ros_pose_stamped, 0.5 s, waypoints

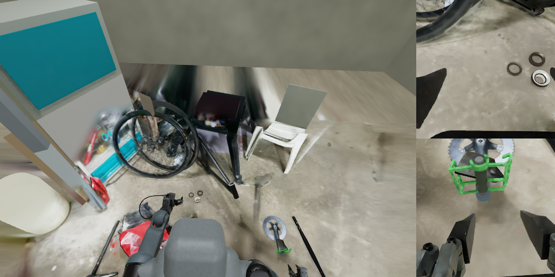R 128 -602 136, 71 -2 -70, -1 -100 2, 50. L 543 204 235, 79 -14 -59, -17 -98 0, 101. Camera -83 -20 1555, 68 0 -73, 2 -100 3
right_pose: {position: {x: 0.1283, y: -0.6021, z: 0.1361}, orientation: {x: 0.923, y: -0.003, z: 0.385, w: 0.010}}
right_gripper: {position: 0.0504}
left_pose: {position: {x: 0.5425, y: 0.2036, z: 0.2353}, orientation: {x: 0.890, y: -0.077, z: 0.449, w: 0.041}}
left_gripper: {position: 0.1014}

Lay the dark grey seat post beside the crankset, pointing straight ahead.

right_pose: {position: {x: 0.1377, y: -0.5945, z: 0.1784}, orientation: {x: 0.930, y: 0.004, z: 0.368, w: 0.001}}
right_gripper: {position: 0.0506}
